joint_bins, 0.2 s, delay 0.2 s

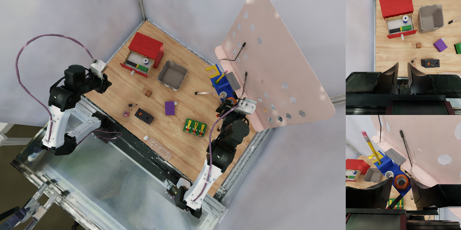R joints 9 90 110 -33 -8 -2, 454 -215 419, 93 28 -25, 29 -96 0, 53. L joints 11 52 76 -66 8 7, 215 329 289, 75 0 -66, 1 -100 0, 25. Camera 170 -107 1087, 13 8 -99, 60 -80 1

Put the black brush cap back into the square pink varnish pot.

125 115 121 123 126 127 145 122 127 117 128 129 139 112
